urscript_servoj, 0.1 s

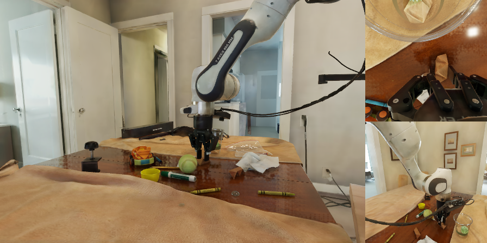R joints -30 34 16 -114 -17 146 -82, 590 -142 26, 1 0 -100, -99 17 -1, 35. Camera 187 530 250, 59 -80 -11, -80 -59 -2
servoj([-0.5294, 0.5959, 0.2872, -1.9876, -0.2902, 2.5545, -1.4394])
rq_move(155)

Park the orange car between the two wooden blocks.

servoj([-0.5471, 0.5246, 0.3414, -1.9589, -0.2689, 2.4419, -1.5450])
rq_move(156)
